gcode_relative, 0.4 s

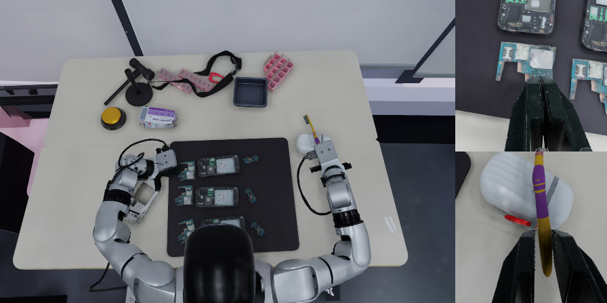R 347 -313 69, 73 -7 -68, 20 -93 31, 13. L 333 138 43, 10 -66 -75, -99 -16 1, 0. Camera -1 -19 989, 38 0 -92, -5 -100 -2

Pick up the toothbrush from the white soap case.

T1 G91 G1 X-0.8 Y5.0 Z-1.8 A-27.9 B-4.9 C-0.8 S0.0
